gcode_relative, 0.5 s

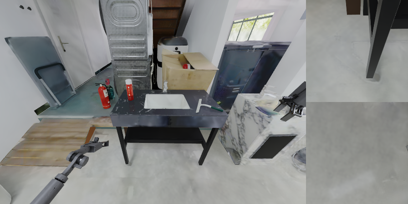R 524 -728 177, 9 17 -98, 88 -47 0, 81. L 617 413 -173, 77 -3 -64, -4 -100 1, 81. Base. Camera 55 -1 560, 85 0 -53, 0 -100 0

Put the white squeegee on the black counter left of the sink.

M100 (base) 22.7 11.8 0.0
